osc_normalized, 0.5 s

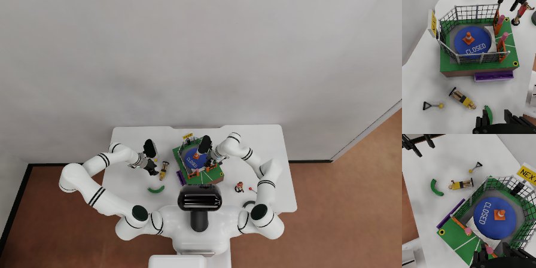R 348 -33 257, 12 33 -94, 93 -36 -1, 33. L 302 243 266, 10 -26 -96, -93 -36 0, 34. Camera -129 -25 1441, 48 2 -88, -1 -100 -2

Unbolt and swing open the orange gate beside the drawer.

[-0.007, -0.027, -0.349, 0.000, 0.000, 0.000, -0.12, 0.000, 0.000, 0.000, 0.000, 0.000, 0.000, -0.11]
